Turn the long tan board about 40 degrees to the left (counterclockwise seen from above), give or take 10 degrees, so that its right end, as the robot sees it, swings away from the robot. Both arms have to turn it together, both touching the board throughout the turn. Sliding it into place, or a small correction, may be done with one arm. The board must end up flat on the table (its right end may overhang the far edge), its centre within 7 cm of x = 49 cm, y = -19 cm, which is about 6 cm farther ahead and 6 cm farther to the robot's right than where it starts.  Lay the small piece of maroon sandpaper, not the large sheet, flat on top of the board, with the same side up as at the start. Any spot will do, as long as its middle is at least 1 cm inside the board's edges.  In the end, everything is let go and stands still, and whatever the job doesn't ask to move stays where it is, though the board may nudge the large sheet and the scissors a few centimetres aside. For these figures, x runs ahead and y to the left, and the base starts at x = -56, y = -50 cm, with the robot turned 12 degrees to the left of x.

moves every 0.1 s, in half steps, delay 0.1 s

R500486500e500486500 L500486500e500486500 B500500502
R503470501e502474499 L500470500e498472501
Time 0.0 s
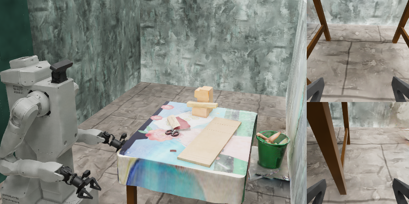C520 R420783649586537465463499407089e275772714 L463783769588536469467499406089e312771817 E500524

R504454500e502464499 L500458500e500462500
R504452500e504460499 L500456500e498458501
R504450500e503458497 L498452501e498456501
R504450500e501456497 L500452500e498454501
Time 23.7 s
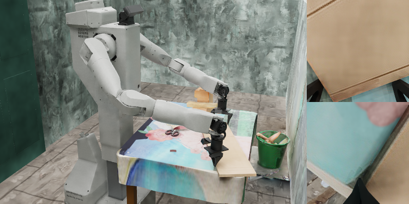C520 R577717613497600500590502544000e473641629 L608719745495598481408503539090e541651837 E500554

R565494498502486495500 L452506492498488505500
R557494504503488496500 L456504492499490507500
R540496505503492496500 L464504495501492506500
R536496514505496496500 L471502494500496504500
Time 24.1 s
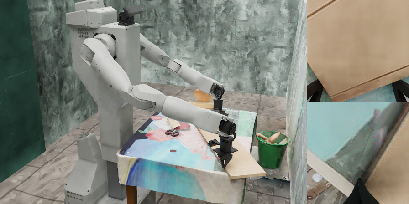C520 R587717608498600499585502552000e486637637 L602719744496598480405503530090e539653840 E500554

R519498513505498496500 L480498501
R512500516505498496500 L485496505
R495484509 L495482518
R486468507 L505470529
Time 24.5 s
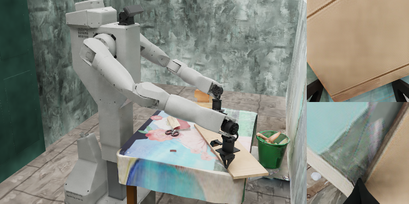C520 R588716608498600499584503554000e489636640 L600719743496598480404502529090e538653841 E500554

R483452502 L512442530
R475448485e459478447 L520420528
R481468484e474482464 L519438516
R491486486 L518464505
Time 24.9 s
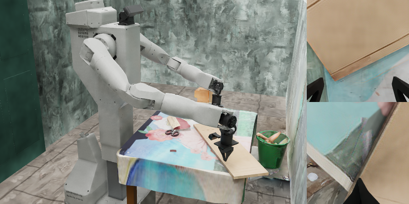C520 R586708611500600502584499555000e482635632 L600711748492598480405499531090e539650845 E500554

R499494494 L507490501
R502498504
R502498504
R502498504 L502496499
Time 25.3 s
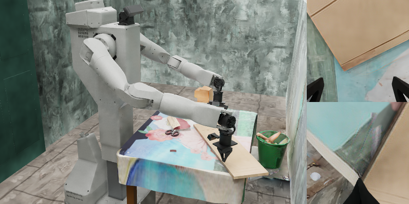C520 R585708609500600501584500554000e481634630 L602707749494598480405500530090e540648846 E500554

L503496501
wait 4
R489496510500494500514 L500486500
R478496519499490498506 L500476500
R455494535499480498510 L500456500
R426502540498472501505 L503440501
